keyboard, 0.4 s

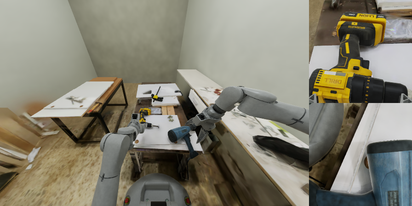R 252 503 352, -24 96 13, -34 -21 92, 119. L -112 552 469, 3 64 76, 100 0 -3, 86. Base. Camera 704, 0 59 81, 100 0 0

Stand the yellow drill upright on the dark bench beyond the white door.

L> z2 B 20 1 0.0
